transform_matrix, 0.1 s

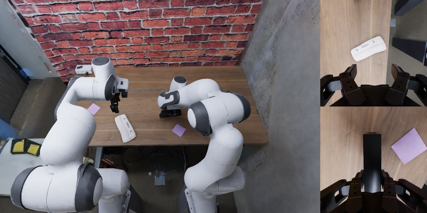R 497 -99 97, -3 13 -99, -98 -21 0, 31. L 397 207 347, 0 0 -100, -100 -1 0, 67. Camera -170 -22 1188, 55 0 -84, -3 -100 -1
right matrix: 0.205 -0.978 -0.030 0.497 -0.970 -0.208 0.129 -0.099 -0.132 0.003 -0.991 0.097; gripper: 0.031
left matrix: 0.015 -1.000 0.004 0.397 -1.000 -0.015 0.001 0.207 -0.001 -0.004 -1.000 0.347; gripper: 0.067

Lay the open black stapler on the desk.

right matrix: 0.175 -0.984 -0.044 0.501 -0.957 -0.181 0.228 -0.089 -0.232 0.002 -0.973 0.124; gripper: 0.000
left matrix: 0.015 -1.000 0.002 0.421 -1.000 -0.015 0.000 0.192 0.000 -0.002 -1.000 0.357
